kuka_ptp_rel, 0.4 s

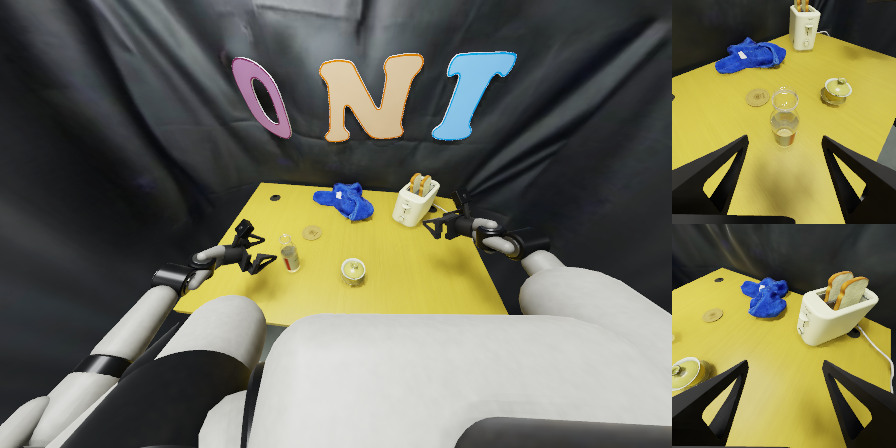R joints 22 54 22 -132 44 37 -18, 526 -280 231, 78 36 -50, 42 -91 0, 89. L joints 40 62 35 -124 37 12 -52, 436 289 178, 54 -67 -50, -78 -63 0, 89. Torso joints 703. Base. Camera 62 61 681, 70 0 -72, 1 -100 0

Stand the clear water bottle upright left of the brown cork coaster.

L: PTP_REL {A1 -1.73, A2 0.00, A3 -3.05, A4 0.65, A5 -0.90, A6 -0.30, A7 0.53}
L: GRIP(89.3)
SET_base({forward 0.0, left 0.0, turn_left 0.08})
